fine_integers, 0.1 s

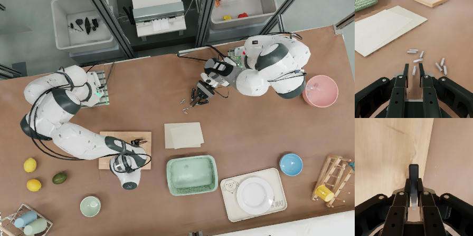R 345 -259 65, -57 4 -82, -82 2 57, 12. L 171 125 32, 52 -70 -49, -80 -59 0, 19. Camera 344 -4 1380, -7 1 -100, 18 98 0
34524,-25941,6530,18540,-19124,-6282,1225,17131,12493,3237,21246,-10713,12410,1909

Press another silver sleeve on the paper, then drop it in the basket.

34524,-25941,6530,18531,-19124,-6287,0,17707,11757,2464,21345,-10769,12305,1850
